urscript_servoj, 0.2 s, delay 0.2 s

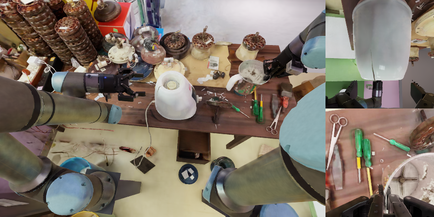R joints 64 -80 105 -113 -84 -14, 540 -395 163, 3 12 -99, 21 97 12, 5. L joints 81 -72 139 -212 -154 32, 418 137 231, 23 -94 -26, 97 24 0, 88. Camera 66 -9 756, 43 10 -90, 11 -99 -6
servoj([1.1098, -1.4027, 1.8260, -1.9801, -1.4625, -0.2367]) # right
rq_move(240) # right
servoj([1.4192, -1.2521, 2.4190, -3.7052, -2.6801, 0.5665]) # left
rq_move(0) # left

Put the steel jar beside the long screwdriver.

servoj([1.1098, -1.3873, 1.8518, -2.0222, -1.4636, -0.2365]) # right
rq_move(255) # right
rq_move(1) # left
